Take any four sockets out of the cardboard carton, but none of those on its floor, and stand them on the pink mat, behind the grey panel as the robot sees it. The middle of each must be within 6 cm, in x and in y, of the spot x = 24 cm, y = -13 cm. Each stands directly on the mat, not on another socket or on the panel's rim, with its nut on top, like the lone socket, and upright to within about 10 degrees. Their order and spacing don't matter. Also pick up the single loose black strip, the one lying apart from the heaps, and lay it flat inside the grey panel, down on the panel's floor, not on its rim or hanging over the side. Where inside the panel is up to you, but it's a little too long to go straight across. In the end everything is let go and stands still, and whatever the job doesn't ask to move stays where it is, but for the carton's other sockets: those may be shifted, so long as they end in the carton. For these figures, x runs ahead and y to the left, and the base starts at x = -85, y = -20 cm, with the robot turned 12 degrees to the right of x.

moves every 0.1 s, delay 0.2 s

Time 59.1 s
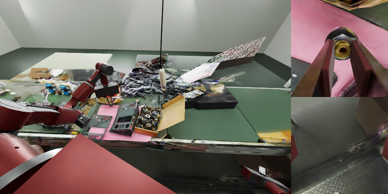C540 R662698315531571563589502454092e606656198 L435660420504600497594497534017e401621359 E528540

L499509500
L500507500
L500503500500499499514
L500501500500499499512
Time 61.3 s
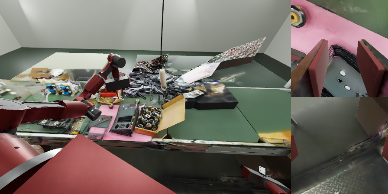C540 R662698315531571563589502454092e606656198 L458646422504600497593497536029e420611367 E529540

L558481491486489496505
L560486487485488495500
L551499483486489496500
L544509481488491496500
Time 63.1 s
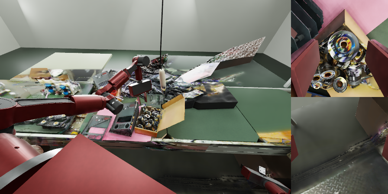C540 R662698315531571563589502454092e606656198 L498651410513595471581507558048e450600366 E529540

L501508497
L500504499501500500460
L500501500501500500460
L500500500500500500463
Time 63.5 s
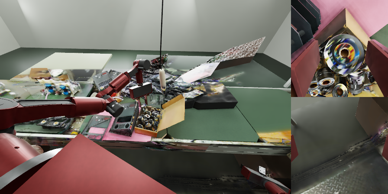C540 R662698315531571563589502454092e606656198 L499655408513595471582506558043e450603364 E529540

L500500500500499500463
L500500500500499500463
hold
hold
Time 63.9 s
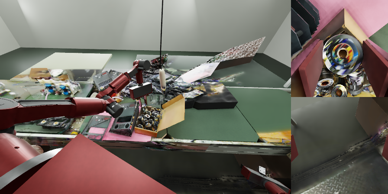C540 R662698315531571563589502454092e606656198 L499655408513595472581506558038e450604364 E529540

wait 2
L498493501
L496487502
L487483513504502503490
L480481523509504505490
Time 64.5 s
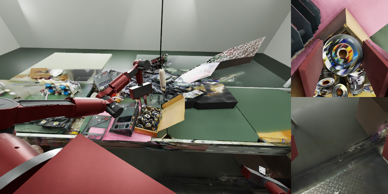C540 R662698315531571563589502454092e606656198 L499654408513595471581506558038e449603364 E529540

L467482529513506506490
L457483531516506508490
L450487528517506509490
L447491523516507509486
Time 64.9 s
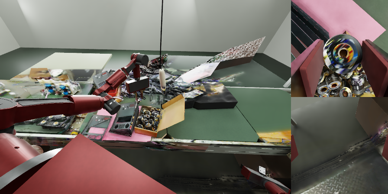C540 R662698315531571563589502454092e606656198 L489646418505599485585504553026e444601367 E529540

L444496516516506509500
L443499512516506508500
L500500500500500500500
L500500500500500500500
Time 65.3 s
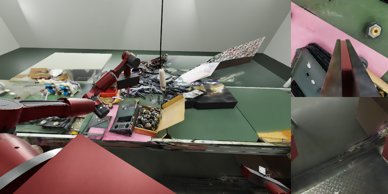C540 R662698315531571563589502454092e606656198 L467642427493599510589502545000e430607368 E529540

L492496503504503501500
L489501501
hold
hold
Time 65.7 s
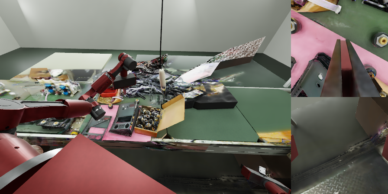C540 R662698315531571563589502454092e606656198 L463642428491599513590502544000e425610367 E529540

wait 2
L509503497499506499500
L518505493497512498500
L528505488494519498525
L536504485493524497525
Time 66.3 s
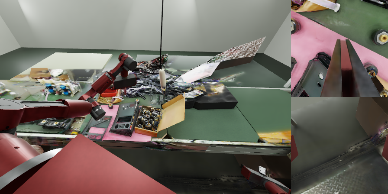C540 R662698315531571563589502454092e606656198 L465643427492599512592502538000e426609368 E529540

L539506485492525497510
L538508485492525497500
L534516485493525497500
L530523486493524497500
